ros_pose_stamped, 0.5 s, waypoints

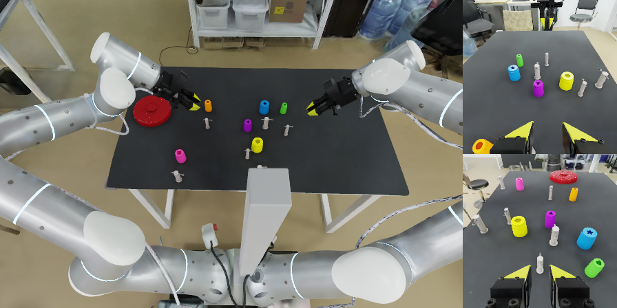R 587 -273 158, -5 70 -71, 100 7 0, 18. L 576 176 198, 2 -71 -71, -100 -3 0, 29. Camera -85 8 969, 50 3 -87, 4 -100 -1
right_pose: {position: {x: 0.5870, y: -0.2727, z: 0.1578}, orientation: {x: -0.632, y: -0.675, z: -0.260, w: 0.278}}
right_gripper: {position: 0.0183}
left_pose: {position: {x: 0.5758, y: 0.1759, z: 0.1979}, orientation: {x: 0.662, y: -0.645, z: 0.274, w: 0.268}}
left_gripper: {position: 0.0289}

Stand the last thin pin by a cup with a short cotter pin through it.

right_pose: {position: {x: 0.5882, y: -0.2742, z: 0.1605}, orientation: {x: -0.633, y: -0.674, z: -0.261, w: 0.277}}
right_gripper: {position: 0.0184}
left_pose: {position: {x: 0.5748, y: 0.1837, z: 0.1999}, orientation: {x: 0.662, y: -0.644, z: 0.274, w: 0.268}}
left_gripper: {position: 0.0293}
